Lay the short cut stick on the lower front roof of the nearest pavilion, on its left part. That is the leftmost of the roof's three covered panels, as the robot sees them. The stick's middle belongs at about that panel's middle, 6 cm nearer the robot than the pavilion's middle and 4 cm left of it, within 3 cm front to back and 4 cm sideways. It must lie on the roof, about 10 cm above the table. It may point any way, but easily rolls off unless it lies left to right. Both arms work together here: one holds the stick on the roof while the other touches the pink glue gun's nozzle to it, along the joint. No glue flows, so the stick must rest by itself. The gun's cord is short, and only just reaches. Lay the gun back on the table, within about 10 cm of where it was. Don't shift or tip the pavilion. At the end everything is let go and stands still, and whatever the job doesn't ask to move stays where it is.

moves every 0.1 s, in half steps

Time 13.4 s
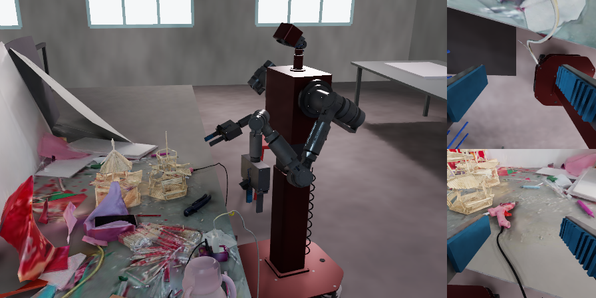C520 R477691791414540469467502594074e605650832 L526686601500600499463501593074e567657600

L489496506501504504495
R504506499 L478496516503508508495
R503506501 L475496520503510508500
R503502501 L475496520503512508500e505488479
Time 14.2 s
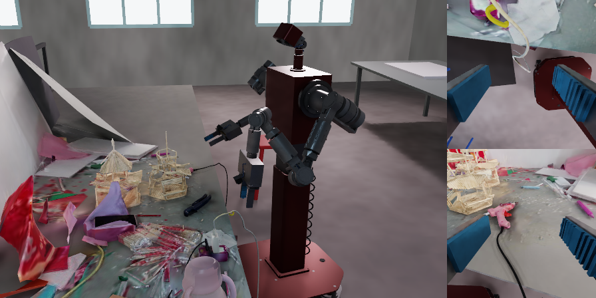C520 R477691791414540469466502594074e605650832 L519683605491600501475497597066e567654597

L475496520503510509500e503490486
L475496520503510509500e505488483
L476494517503510508500
L482498515504506505500
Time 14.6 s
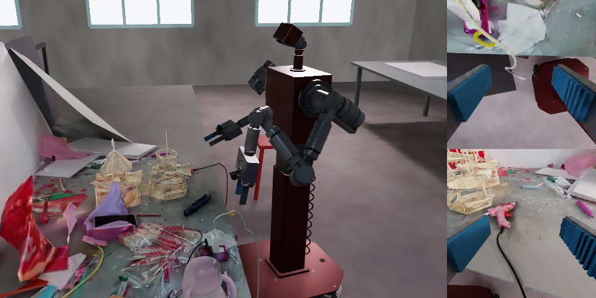C520 R477691791414540469466502594074e605650832 L514682608484599503484495599065e567652595

L482500515504506505495
L477498519503508508495
L475498520503510508500
L473498518503510508500
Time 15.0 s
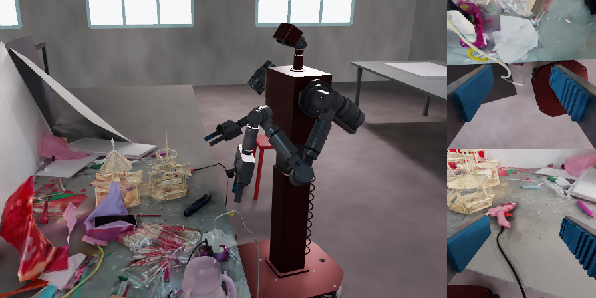C520 R477691791414540469466502594074e605650832 L509681611479598505492494599060e567652595

L473498518503510509500
L480500516503508508500
L480502516502506506495
L474504516503508508495
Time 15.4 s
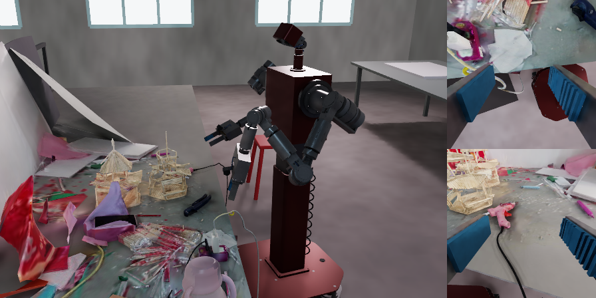C520 R477691791414540469466502594074e605650832 L505680613474596507499493600057e566652595

L472506516505510509500
L474506516505510507500
L474506518503510508500
L481504513502506506500
